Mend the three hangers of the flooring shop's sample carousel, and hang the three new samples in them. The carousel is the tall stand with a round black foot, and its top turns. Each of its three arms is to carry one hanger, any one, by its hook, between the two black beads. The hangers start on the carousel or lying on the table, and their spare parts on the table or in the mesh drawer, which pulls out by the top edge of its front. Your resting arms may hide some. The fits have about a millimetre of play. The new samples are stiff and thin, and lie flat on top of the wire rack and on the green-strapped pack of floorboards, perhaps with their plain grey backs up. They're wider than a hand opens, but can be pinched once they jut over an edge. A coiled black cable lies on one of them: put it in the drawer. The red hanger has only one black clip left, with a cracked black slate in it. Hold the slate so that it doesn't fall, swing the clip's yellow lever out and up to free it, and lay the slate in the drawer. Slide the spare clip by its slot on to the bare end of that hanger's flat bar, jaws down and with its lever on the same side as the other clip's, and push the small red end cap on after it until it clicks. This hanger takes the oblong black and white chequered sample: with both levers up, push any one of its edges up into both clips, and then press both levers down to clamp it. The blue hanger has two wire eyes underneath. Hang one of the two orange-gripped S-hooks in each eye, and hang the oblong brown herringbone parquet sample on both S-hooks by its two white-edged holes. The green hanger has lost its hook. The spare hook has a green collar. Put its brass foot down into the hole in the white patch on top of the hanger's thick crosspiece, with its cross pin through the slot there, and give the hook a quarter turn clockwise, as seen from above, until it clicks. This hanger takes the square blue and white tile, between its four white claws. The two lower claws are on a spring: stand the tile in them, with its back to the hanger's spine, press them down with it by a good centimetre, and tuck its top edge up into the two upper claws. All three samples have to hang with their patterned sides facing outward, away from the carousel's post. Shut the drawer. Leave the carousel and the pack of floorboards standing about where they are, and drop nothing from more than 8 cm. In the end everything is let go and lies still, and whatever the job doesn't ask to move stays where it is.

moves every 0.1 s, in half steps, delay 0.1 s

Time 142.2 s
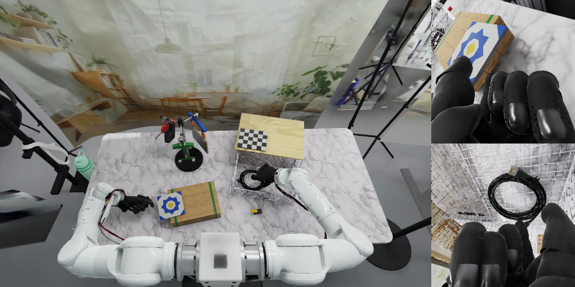C557 R551795384472594480557500418033e612733291 L413801356599505488496600506031e382727284

L500518503495494497500
L501516502495494497500
L501516502496494498500
L501516502496494498500
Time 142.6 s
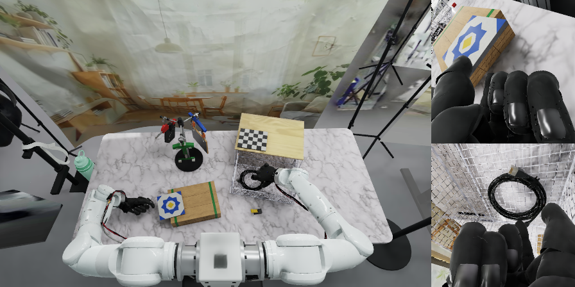C557 R551795384472594480557500418033e612733291 L413804356600502492498600502031e384729286

L500514503495494497500
L500510503496496498500
hold
hold
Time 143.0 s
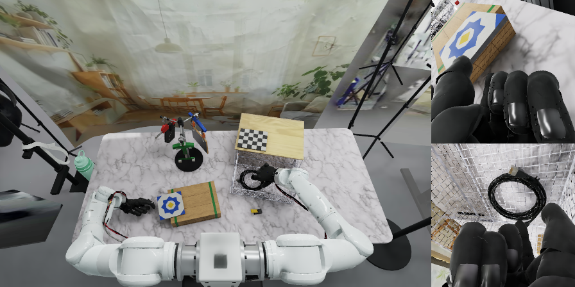C557 R551795384472594480557500418033e612733291 L413806356600501494499600500031e385730285

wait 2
L515496483500494500500
L529492469500490500500
L522496464
L522500477
